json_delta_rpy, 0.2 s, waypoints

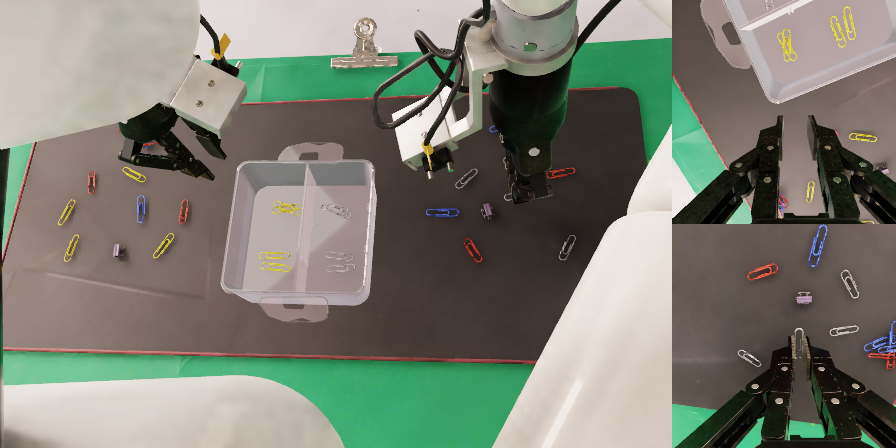R 421 -223 51, 1 3 -100, 98 22 1, 7. L 447 82 85, -1 -16 -99, -91 41 -6, 20. Camera 4 -205 865, 42 18 -89, 5 -98 -17

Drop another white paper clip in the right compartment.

{"right": {"position": {"x": -0.4, "y": 29.7, "z": 10.7}, "rotation": {"roll": 2.0, "pitch": 0.0, "yaw": 1.9}, "grip": 0.00}, "left": {"position": {"x": 5.7, "y": 21.4, "z": -2.9}, "rotation": {"roll": 1.6, "pitch": 0.0, "yaw": -0.6}}}
